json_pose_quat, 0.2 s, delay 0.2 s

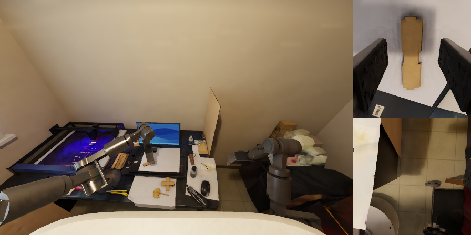R 468 -366 181, 35 0 -94, -1 -100 0, 94. L 565 195 83, 1 0 -100, -94 -35 0, 42. Base. Camera 57 0 828, 81 0 -58, 0 -100 0
{"right": {"position": [0.468, -0.366, 0.181], "rotation": [0.000, -0.984, 0.004, -0.178], "gripper": 0.094}, "left": {"position": [0.565, 0.195, 0.083], "rotation": [0.000, -0.821, 0.570, -0.003], "gripper": 0.042}, "base": [0.000, 0.000, 0.000]}

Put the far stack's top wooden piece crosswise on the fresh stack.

{"left": {"position": [0.569, 0.197, 0.065], "rotation": [-0.001, -0.822, 0.569, -0.004], "gripper": 0.041}}
